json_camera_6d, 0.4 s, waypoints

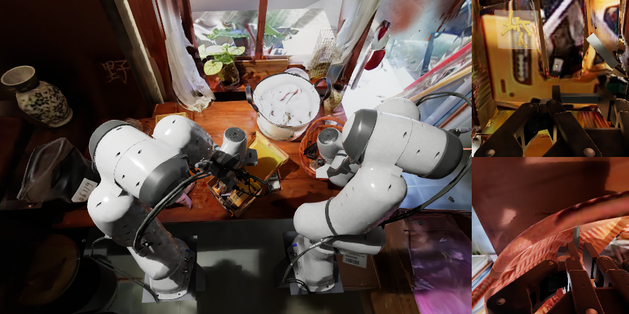R 459 54 1193, 39 37 84, -91 -2 42, 14. L -4 92 1147, 0 49 87, -71 -62 34, 46. Camera 1105, 0 -50 -87
{"right": {"position": [0.459, 0.054, 1.193], "rotation": [-0.174, 0.928, -0.330, -0.906, -0.020, 0.422], "gripper": 0.014}, "left": {"position": [-0.004, 0.092, 1.147], "rotation": [-0.707, 0.615, -0.350, -0.707, -0.617, 0.344], "gripper": 0.046}}

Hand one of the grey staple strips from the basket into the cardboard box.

{"right": {"position": [0.466, 0.057, 1.203], "rotation": [-0.210, 0.870, -0.446, -0.942, -0.057, 0.332], "gripper": 0.015}, "left": {"position": [-0.001, 0.097, 1.154], "rotation": [-0.706, 0.615, -0.352, -0.708, -0.609, 0.357], "gripper": 0.011}}
